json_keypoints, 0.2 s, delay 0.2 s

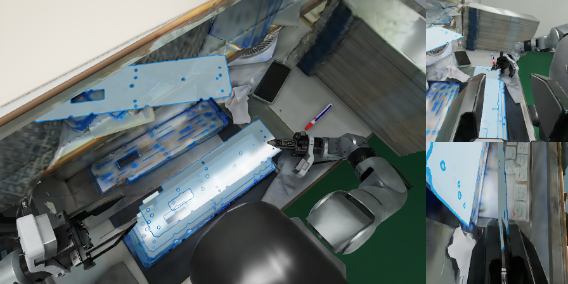R 189 -245 85, 70 71 -10, 4 10 99, 2. L 215 113 348, -9 -99 -12, -99 7 13, 40. Camera 118 19 718, 26 -20 -94, -62 -79 0
{"right": {"points": [104.4, -329.5, 96.9, 188.3, -246.0, 74.2, 189.1, -243.7, 96.0]}, "left": {"points": [225.7, 232.1, 362.3, 185.1, 115.7, 352.4, 244.7, 111.2, 344.3]}}

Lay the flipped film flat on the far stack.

{"right": {"points": [104.6, -329.1, 149.7, 183.4, -238.7, 139.3, 180.6, -236.2, 159.0]}, "left": {"points": [225.6, 232.1, 362.2, 185.4, 115.6, 352.1, 243.9, 111.2, 344.2]}}
